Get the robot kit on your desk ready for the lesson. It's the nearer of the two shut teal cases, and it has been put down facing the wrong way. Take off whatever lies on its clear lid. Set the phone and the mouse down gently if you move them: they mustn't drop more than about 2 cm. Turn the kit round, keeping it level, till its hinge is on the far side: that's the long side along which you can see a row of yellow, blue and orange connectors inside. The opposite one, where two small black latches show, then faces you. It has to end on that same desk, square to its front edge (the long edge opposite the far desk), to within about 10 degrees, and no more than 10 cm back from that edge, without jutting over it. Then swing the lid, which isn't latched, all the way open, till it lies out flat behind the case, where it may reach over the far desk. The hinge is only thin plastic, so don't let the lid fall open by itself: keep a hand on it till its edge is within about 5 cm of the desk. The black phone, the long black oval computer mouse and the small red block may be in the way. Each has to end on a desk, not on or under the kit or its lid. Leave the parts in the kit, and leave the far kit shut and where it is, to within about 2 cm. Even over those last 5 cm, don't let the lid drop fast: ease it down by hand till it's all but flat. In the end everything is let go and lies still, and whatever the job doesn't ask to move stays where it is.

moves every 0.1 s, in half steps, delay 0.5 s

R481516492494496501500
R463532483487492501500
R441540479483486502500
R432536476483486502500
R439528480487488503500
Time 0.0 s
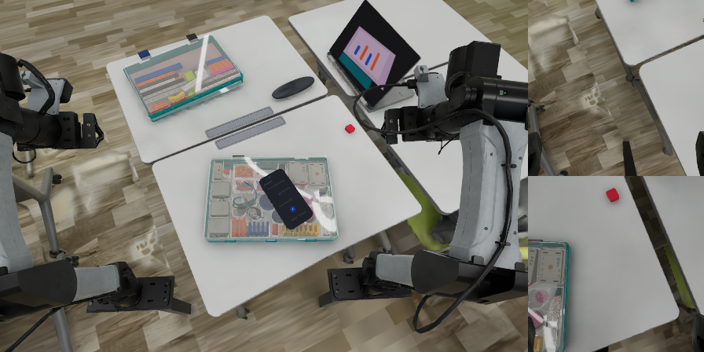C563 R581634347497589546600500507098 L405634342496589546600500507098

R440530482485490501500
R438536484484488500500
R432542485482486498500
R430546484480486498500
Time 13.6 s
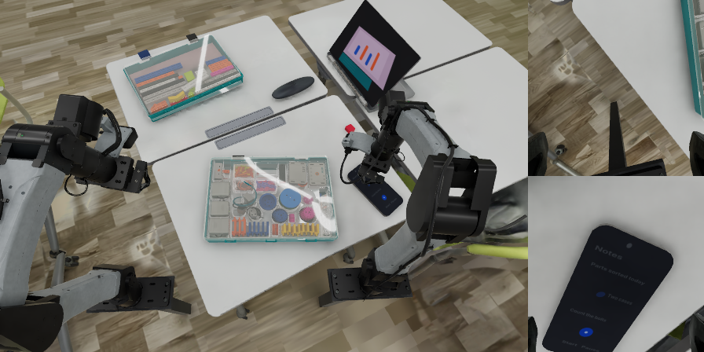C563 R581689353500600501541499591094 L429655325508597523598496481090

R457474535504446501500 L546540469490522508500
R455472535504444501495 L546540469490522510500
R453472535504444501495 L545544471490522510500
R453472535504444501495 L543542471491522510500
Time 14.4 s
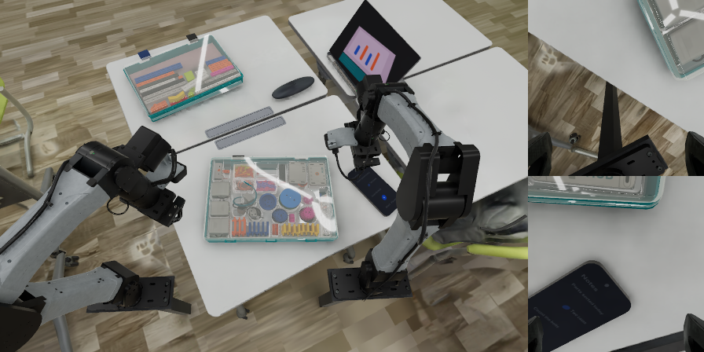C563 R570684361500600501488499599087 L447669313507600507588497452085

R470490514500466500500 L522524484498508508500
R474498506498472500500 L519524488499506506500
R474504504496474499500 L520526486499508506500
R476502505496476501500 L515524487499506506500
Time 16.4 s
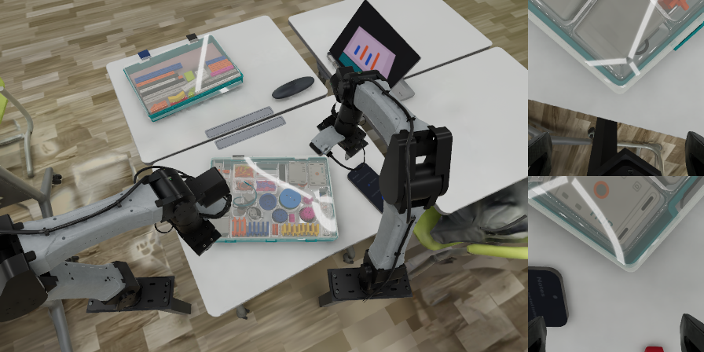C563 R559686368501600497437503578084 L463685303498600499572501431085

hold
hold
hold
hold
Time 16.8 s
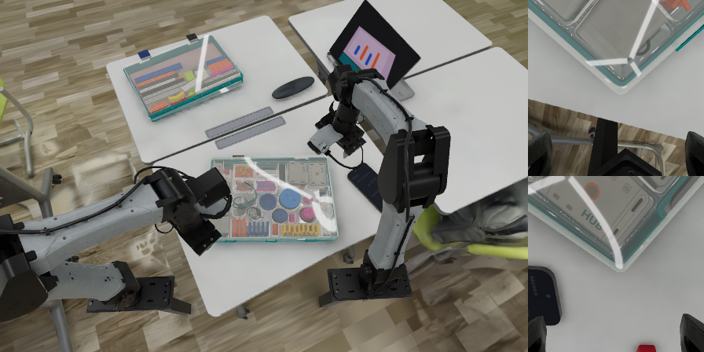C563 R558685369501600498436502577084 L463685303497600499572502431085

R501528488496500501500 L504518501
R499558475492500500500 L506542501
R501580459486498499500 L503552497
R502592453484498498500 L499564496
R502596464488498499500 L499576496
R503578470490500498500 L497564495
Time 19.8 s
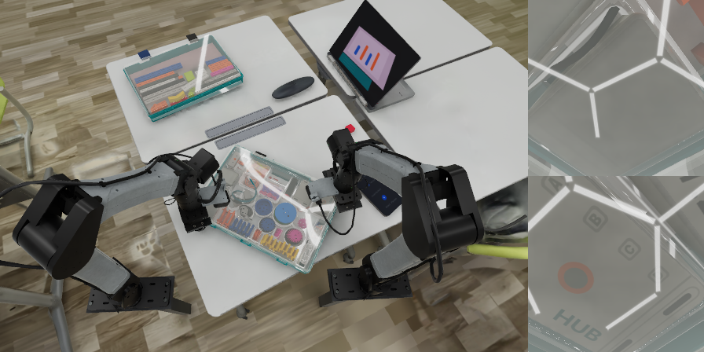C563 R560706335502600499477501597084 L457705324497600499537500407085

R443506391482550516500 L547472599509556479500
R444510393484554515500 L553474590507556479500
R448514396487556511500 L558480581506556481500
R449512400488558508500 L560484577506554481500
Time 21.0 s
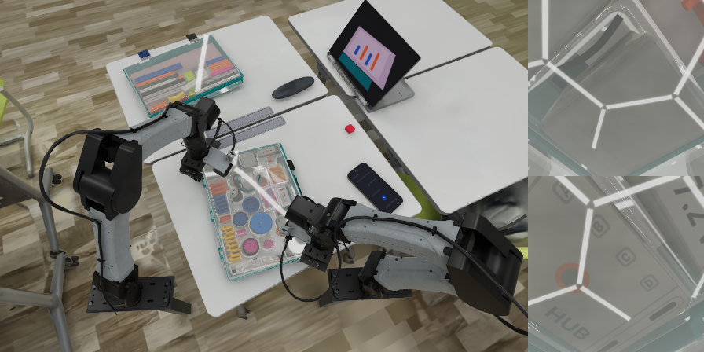C563 R541706298501600500544499590084 L460704361500600501460501408085

R445488481499530514500 L568500509495528485500
R449492490501524513500 L560500505495524485500
R454492494501520513500 L557500503495520485500
R458490497501518513500 L556498498495518485500
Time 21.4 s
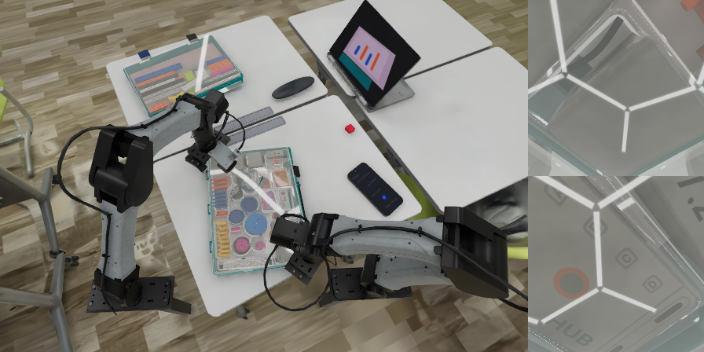C563 R534706291501600501562499579084 L465704367500600503444503417085

R462486497501514513500 L554498498495516485500
R494490488500512508500 L531496509495510485500
R525494479501508506500 L505492522495506485500
R540500476501506504500 L494490527495504485500
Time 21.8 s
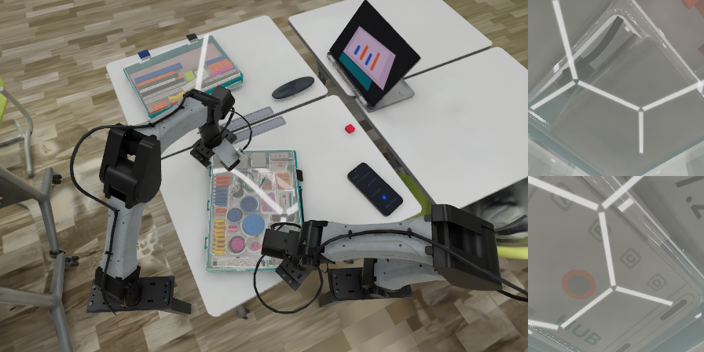C563 R529706287501600501571499570084 L468704370501600503435503424085

R534464477501504504500 L489456530497504487500
R520428482499506504500 L483424531498506489500
R496404491500506510500 L491406521500506492500
R474398498501506515500 L496410507498506491500
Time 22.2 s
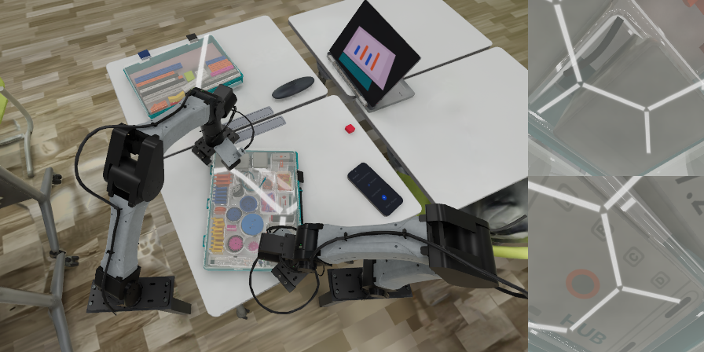C563 R527706286500600501575499567084 L469704372501600503432503427085

R484436498500504508500 L502446502495504493500
R492474500501504506500 L505478507498504491500
R500494500 L504498509499502494500
R502496498 L501500504497502493500
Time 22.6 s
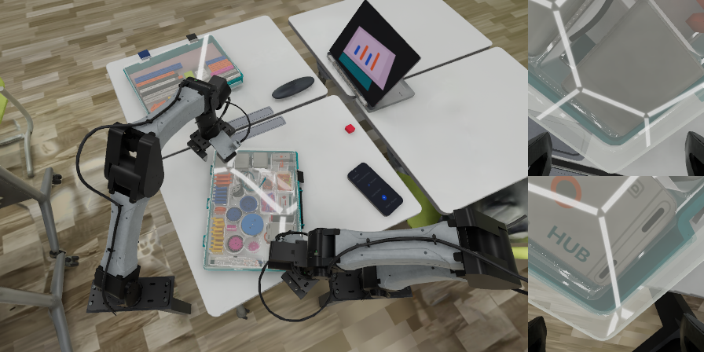C563 R533700282502600501574498567084 L467700374503600499431501428085

R500500500500500500500 L500500500500500500500
hold
hold
hold
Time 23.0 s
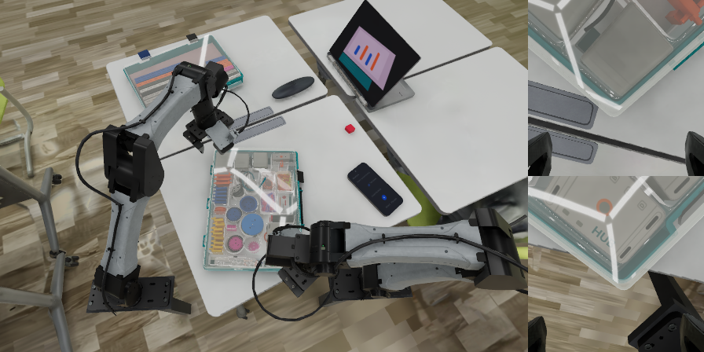C563 R529689282497600501575501566084 L466689374504600498430501429085

hold
hold
hold
hold
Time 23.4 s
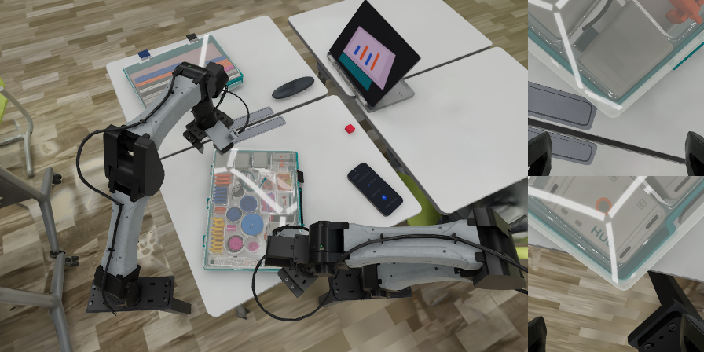C563 R529689282498600501575501566084 L466689374503600498430501429085

hold
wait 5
L503488497500494498500
L501474494502488498500
L503474468500478502500
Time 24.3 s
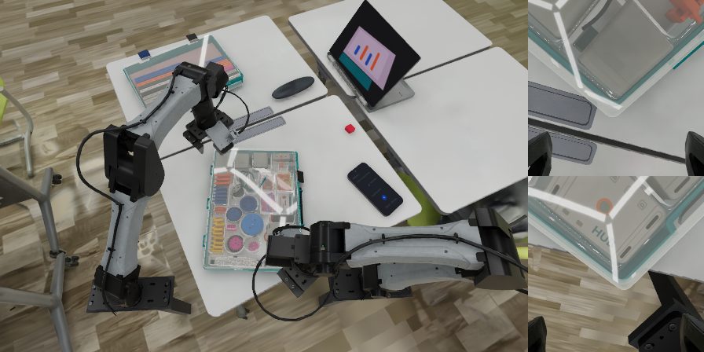C563 R529689282497600501575501566084 L466689374503600498430501429085

L503474441497468503500
L504468427502458502500
L508456428510452502500
L505456431510448502500
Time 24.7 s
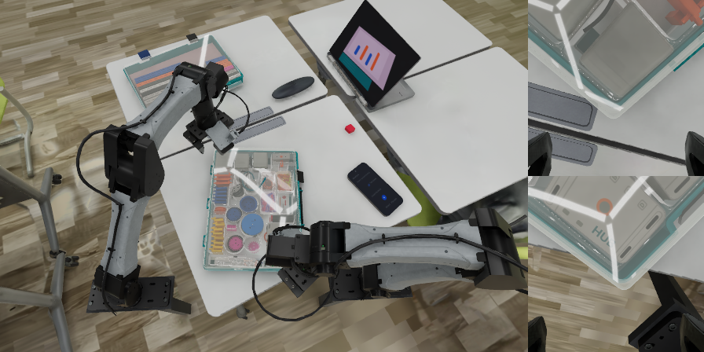C563 R529689282497600501575501566084 L466689374504600498430501428085

L501462433510444502500
L497472434509442504500
L497474432509442504500
L497472432509442504500
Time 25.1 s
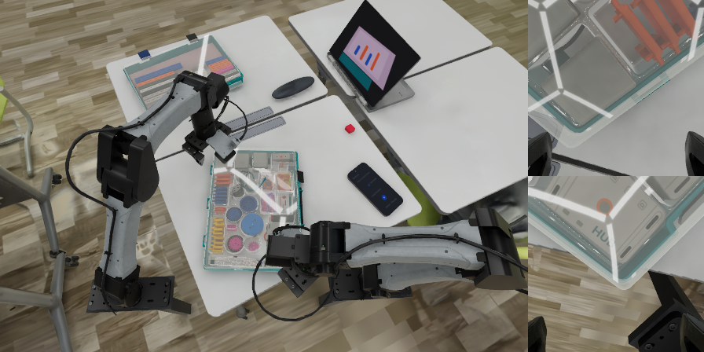C563 R529689282497600501575501566084 L465691365501600492439494421085

L495472431511442505500
L495474431511442505500
R500498500 L495476431511442505500
R502490529500492498500 L496478438512444503500
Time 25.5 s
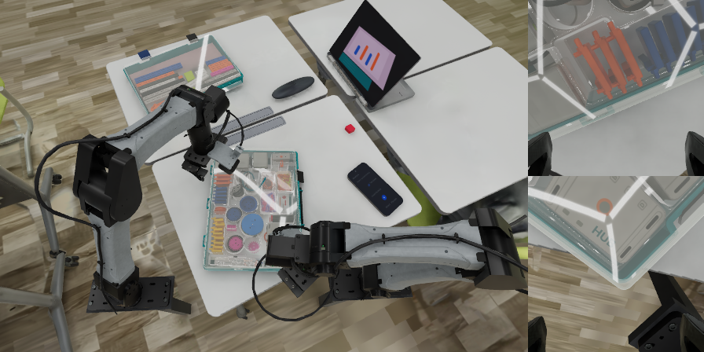C563 R529689282497600501575501566084 L466688351500600494464494407085

R503480558499484494500 L494480443512448503500
R503478566499478494500 L496480456512456503500
R503490570499468494500 L497482458510458502500
R504498575499464494500 L497484458510460502500
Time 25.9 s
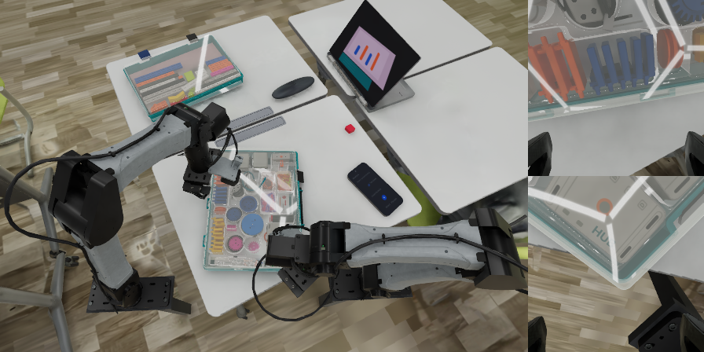C563 R529689282497600501575501566084 L465687338499600494489494401085

R506502583497460493500 L496484454512460503500
R504504556497466495500 L498484473512470501500
R504504556499462496495 L497484469512470501500
R501502566498460498495 L495486460510468500500
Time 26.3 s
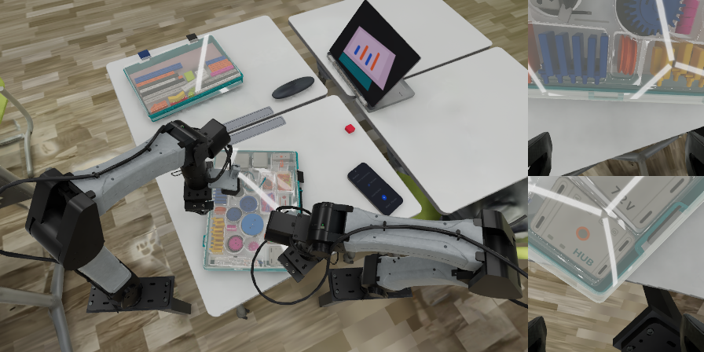C563 R530685290498600501574501567084 L465686327498600495512495401085

R500502580498460498500 L495486448510466500500
R500504580498454498500 L495484439510460500500
R499504578498450498500 L494484429508456502500
R499504567496454499500 L490486434507458504500
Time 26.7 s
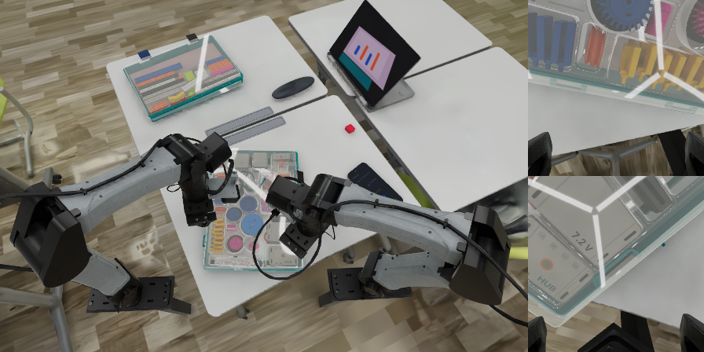C563 R530684302499600501567500575084 L465685319497600495526496404085

R500506564496454499500 L491488432508458502500
R501506560496454499500 L492490428508460502500
R499508557496456499500 L490488426508460502500
R501508560494454499500 L498496428510460500500
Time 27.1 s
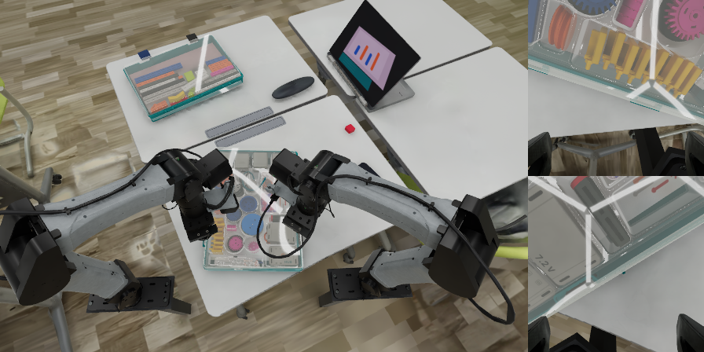C563 R531683315500600500553500585079 L465685309497600496541498409085

R502508562494452499500 L508506430511460498500
R504508548494458499500 L508508446509464498500
R505510550492454498500 L505504479509470496500
R503508558492448498500 L504496499510476494500
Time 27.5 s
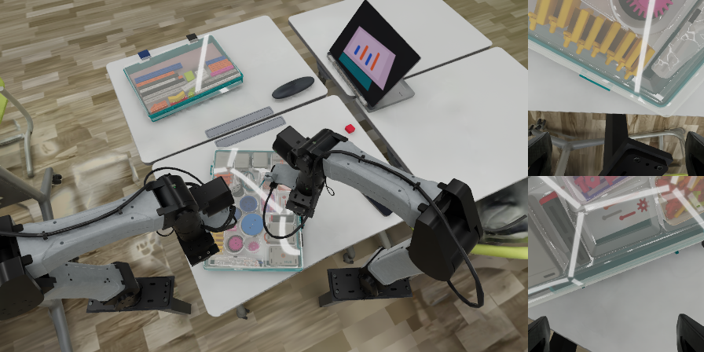C563 R531683326500600500536500593079 L464684295496600496554499416085

R504512571494444499500 L503494507510486494500
R504512571494442499500 L502494509509492496500
R505512567492440498500 L502494509509496496500
R505512567492440498500 L502494509509498496500
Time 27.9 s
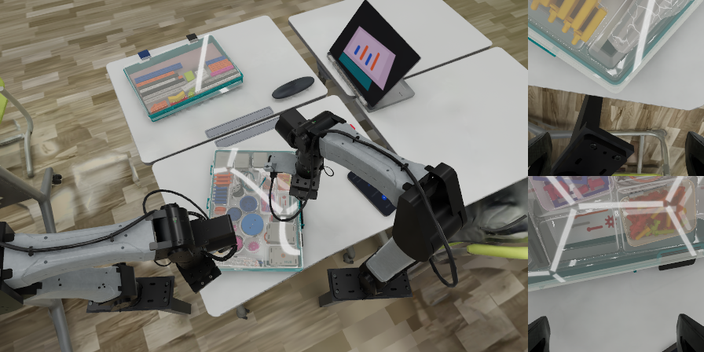C563 R532682336500600501519499598079 L465685283495600496563500423085

R505514567492440498500 L500494508507498497500
R505514567492440498500 L499498506
R504518562492440498500
R506518557494444499500
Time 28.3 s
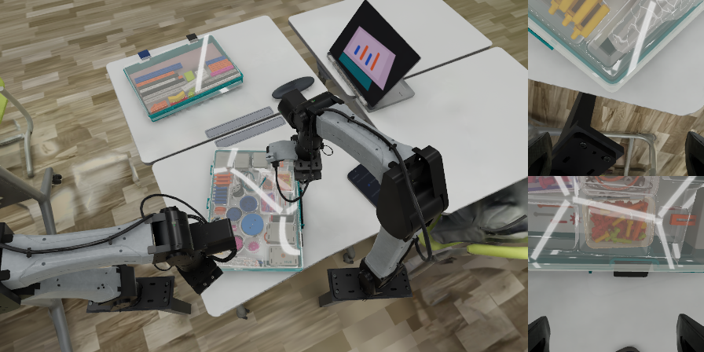C563 R532682350500600500493500600079 L465685282496600497570501429085

R505520542494456499500
R505522534492462498500
R502524527492466498500
R503526525492470498500
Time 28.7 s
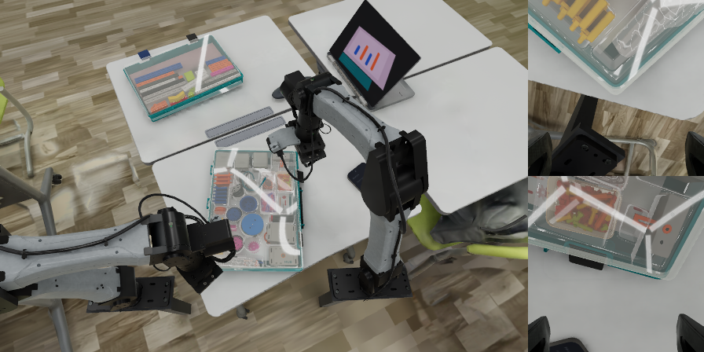C563 R533681362501600499466501594079 L465685283497600500571502430085

R504526519492474498500
R503526515492478498500
R501526513494480499500
R499528512496482499500
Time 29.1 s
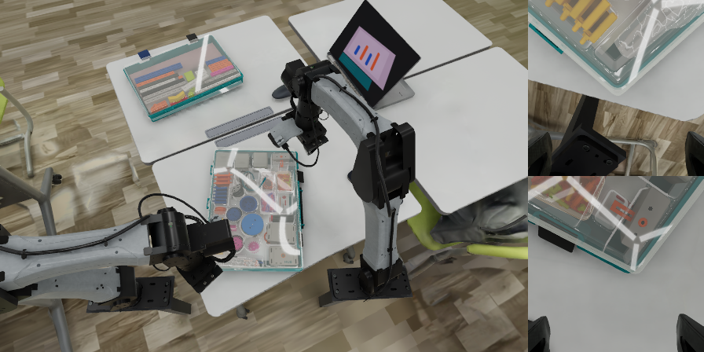C563 R533681370500600499447501585079 L465685284497600500571502430085

R499528514496484499500
R499528512496488499500
R500526508496492499500
R503524505494494499500
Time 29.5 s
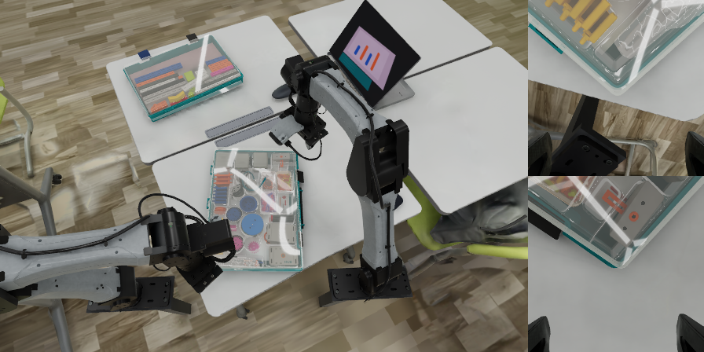C563 R532681374500600499437501578079 L465685284497600500571502430085

R503524503494496499500
R503524503494498499500
R504526501494498499500
R502522500
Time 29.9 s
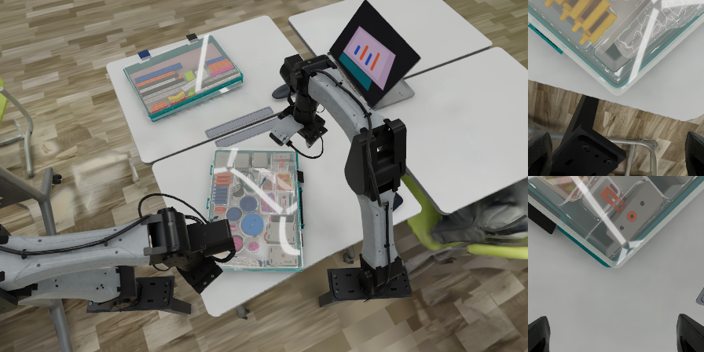C563 R532682375500600500432500573079 L465685284497600500571502430085

R500514500
R500508498
R500504498
hold
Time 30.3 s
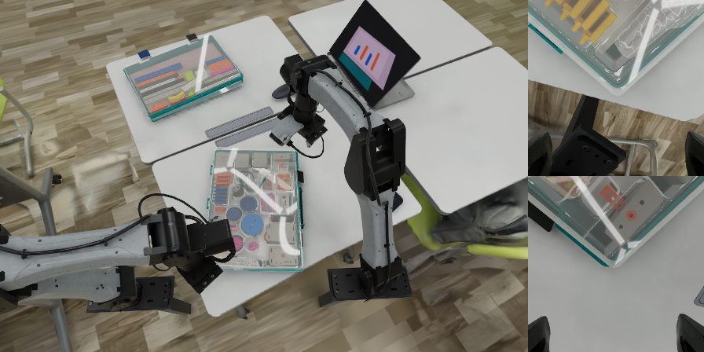C563 R532683376500600500430501572079 L465685284497600500571502430085

hold
hold
hold
R507530489497502497500 L500524500498500502500
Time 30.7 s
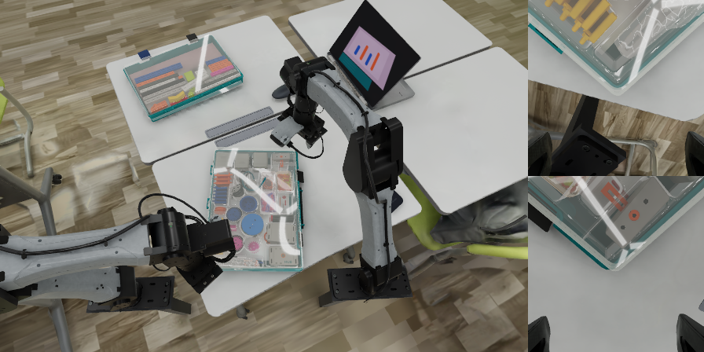C563 R532684376501600498430502571079 L465685284497600500571502430085

R515560479493502496500 L500554500497500505500
R521566470489502493500 L494560499496500507500
R518564473491502496500 L490570500496500509500
R512568484 L492576500496500507500
R510570484 L490574500496500509500
R498558473495498497500 L492562506496498509500
R485550466495496497500 L500552516497496505500
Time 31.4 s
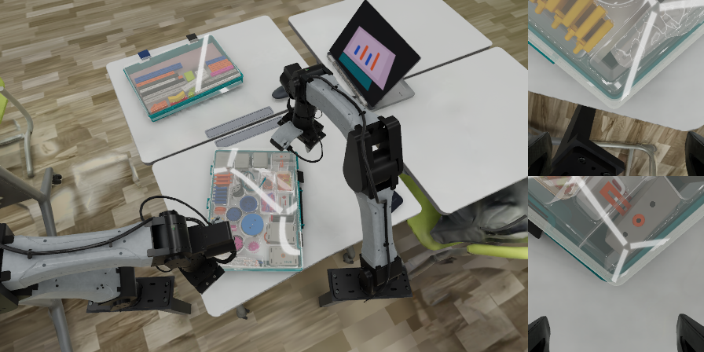C563 R533691375501600496430503571079 L466690284499600501571501430085

R473530463497496497500 L524528530500498500500
R465514457498496498500 L541508538500500498500
R470506462 L542498534
R483502449494500501500 L530494540508502494500
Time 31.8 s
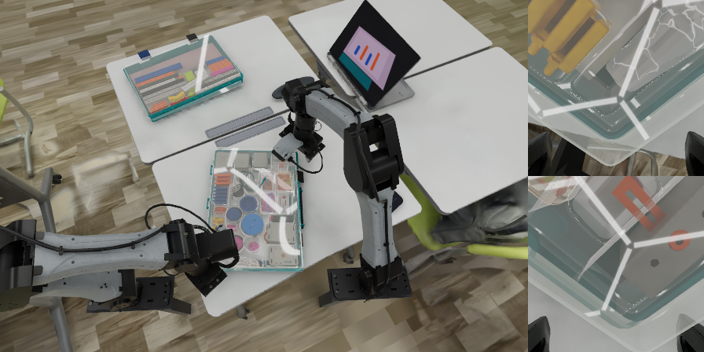C563 R534703374501600496431504572079 L466701284497600500571502430085

R490504436487500501500 L516490549513502495500
R504504409479506503500 L502488572523508497500
R516504385469508503500 L487484593531512499500
R512502382466504505500 L484482597535508500500
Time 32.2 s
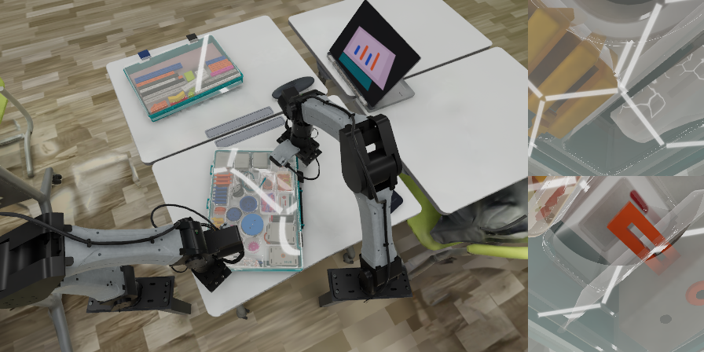C563 R532707373502600498431503572079 L468707286496600498572501431085

R515506378470510507500 L475486601533516499500
R520506373474518508500 L468494606529522500500
R510502383474510508500 L476498597529514500500
R507506379473514510500 L484494607529518500500
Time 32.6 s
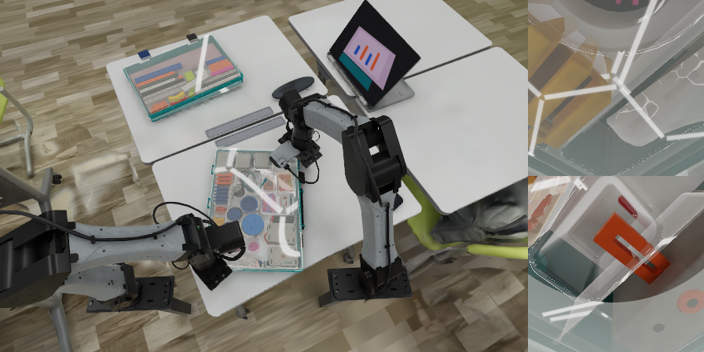C563 R534707371501600500437501577079 L468707287497600496568499427085

R506510374477518513500 L488484616529524500500
R512514357475526513500 L492478636529532498500
R511516353475528513500 L501472660532538495500
R497518385477518513500 L506468653534530495500
